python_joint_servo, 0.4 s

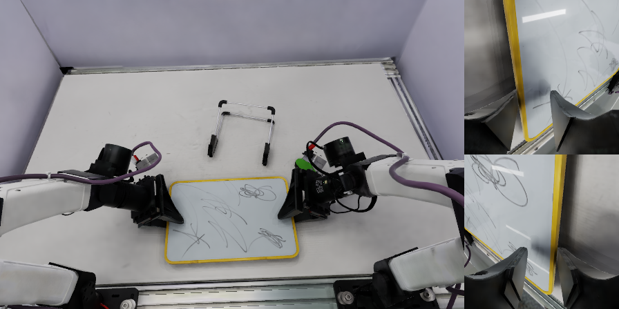R joints 17 81 28 -14 -34 28, 184 -133 24, 14 63 -76, 0 -77 -64, 34. L joints -16 79 27 -15 33 -29, 184 143 24, 17 -62 -76, 4 -77 64, 35. Camera -125 -4 719, 58 0 -82, -3 -100 -2
right.servo_j([0.293, 1.416, 0.496, -0.250, -0.599, 0.481])
right.gripper.move(0.034)
left.servo_j([-0.283, 1.374, 0.470, -0.260, 0.577, -0.498])
left.gripper.move(0.035)

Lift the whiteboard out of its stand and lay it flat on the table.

right.servo_j([0.226, 1.427, 0.514, -0.333, -0.532, 0.363])
right.gripper.move(0.033)
left.servo_j([-0.240, 1.377, 0.485, -0.337, 0.507, -0.404])
left.gripper.move(0.036)
